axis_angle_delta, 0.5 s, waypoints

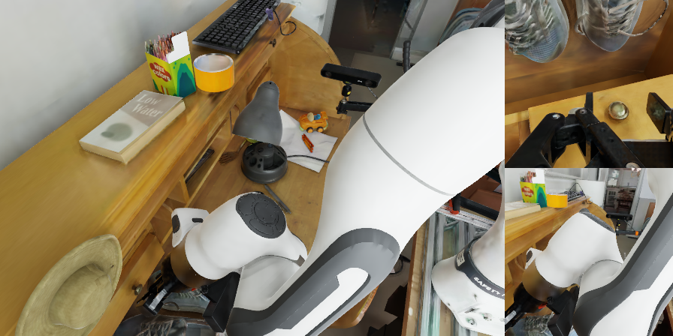R 606 350 201, 55 28 -79, -9 96 28, 55. Camera 341 440 776, 30 -61 -74, -90 -44 0

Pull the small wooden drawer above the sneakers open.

position: 2.4 0.9 -0.9; rotation: 0.33 -0.66 -0.68 1.2
